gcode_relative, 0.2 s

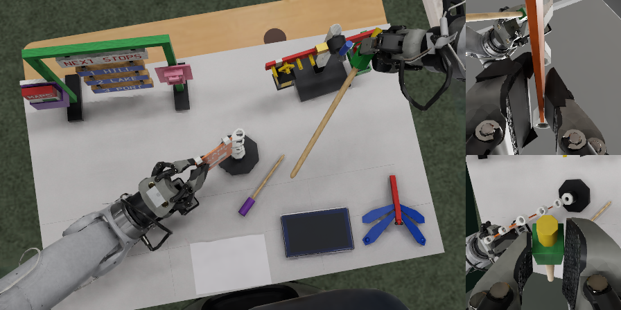R 475 -216 402, 39 47 -79, -13 -82 -55, 18. L 387 54 204, 41 -87 27, 90 43 2, 3. Camera 225 27 1186, 17 -3 -99, -17 -98 0

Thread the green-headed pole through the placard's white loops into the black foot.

T1 G91 G1 X0.0 Y0.0 Z0.0 A-0.3 B0.2 C0.1 S0.0
T2 G91 G1 X0.0 Y0.0 Z0.0 A0.0 B0.0 C0.0 S0.0
